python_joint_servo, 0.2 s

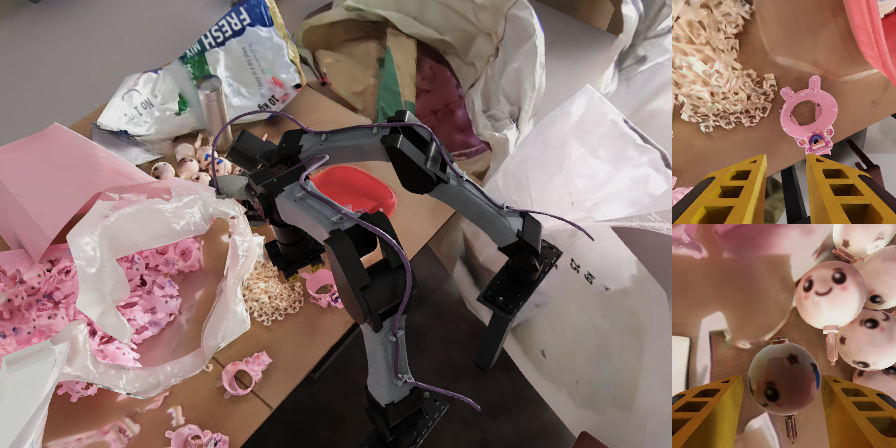R joints 25 144 121 -37 0 -30, 550 34 35, 46 21 -86, 75 -61 25, 54. L joints -16 105 81 -68 8 12, 311 103 103, -6 -12 -99, -46 -88 14, 24. Camera -165 580 1137, 39 -46 -80, -77 -64 0
right.servo_j([0.432, 2.522, 2.120, -0.638, 0.004, -0.525])
right.gripper.move(0.054)
left.servo_j([-0.274, 1.831, 1.414, -1.179, 0.137, 0.205])
left.gripper.move(0.024)

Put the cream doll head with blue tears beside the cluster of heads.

right.servo_j([0.432, 2.506, 2.111, -0.647, 0.004, -0.527])
left.servo_j([-0.276, 1.878, 1.290, -1.010, 0.148, 0.230])
